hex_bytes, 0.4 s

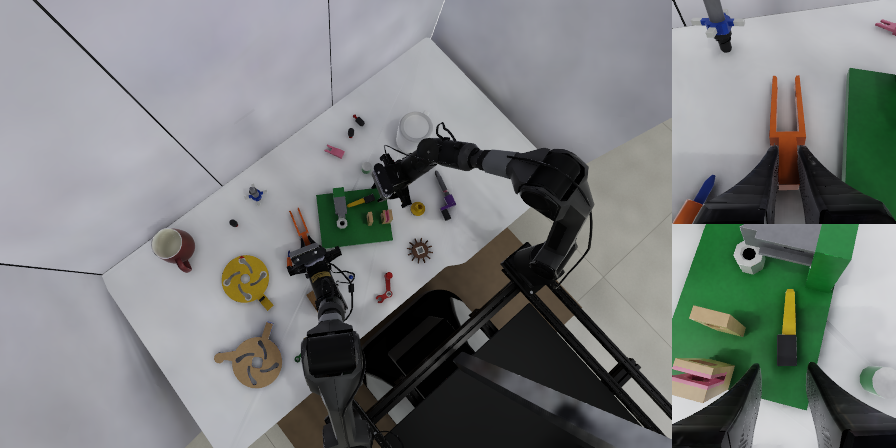R 117 958 279, -47 86 -19, -38 0 93, 32. L -79 1001 151, -32 54 78, 92 0 38, 14. Camera 1022, 0 98 20, 100 0 0

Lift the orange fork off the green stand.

800800800800800800AD17C57F982D8028067F2E9C
